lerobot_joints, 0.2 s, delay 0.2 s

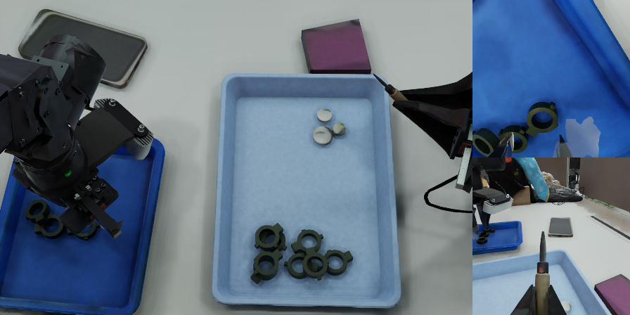R joints -5 124 61 62 -77 -1, 458 -175 121, 32 95 -1, 95 -32 -4, 10. L joints -18 115 91 -62 -1 27, 371 181 49, 0 1 -100, -70 -72 -1, 36. Camera 12 -18 860, 46 3 -89, 0 -100 -3
{"right_j1.pos": -4.6, "right_j2.pos": 124.3, "right_j3.pos": 61.5, "right_j4.pos": 62.3, "right_j5.pos": -76.5, "right_j6.pos": -1.5, "right_grip.pos": 11, "left_j1.pos": -17.6, "left_j2.pos": 114.7, "left_j3.pos": 90.5, "left_j4.pos": -62.1, "left_j5.pos": -1.0, "left_j6.pos": 27.1, "left_grip.pos": 39}

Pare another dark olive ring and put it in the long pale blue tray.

{"right_j1.pos": -4.6, "right_j2.pos": 124.3, "right_j3.pos": 61.5, "right_j4.pos": 62.3, "right_j5.pos": -76.5, "right_j6.pos": -1.5, "right_grip.pos": 0, "left_j1.pos": -17.5, "left_j2.pos": 115.9, "left_j3.pos": 89.1, "left_j4.pos": -60.1, "left_j5.pos": -0.8, "left_j6.pos": 27.2, "left_grip.pos": 39}
